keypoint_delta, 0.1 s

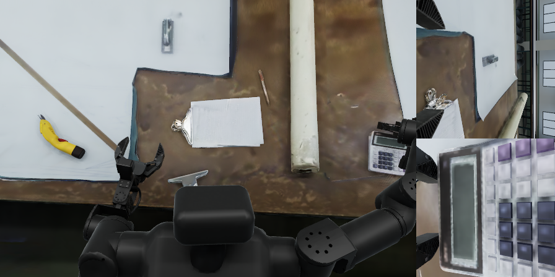R 677 1240 444, 7 89 44, -99 -1 17, 75. L -217 1117 362, 18 29 94, 98 1 -19, 108. Camera 1255, -1 95 31, 100 1 0

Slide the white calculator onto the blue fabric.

R499501485505501497496502499
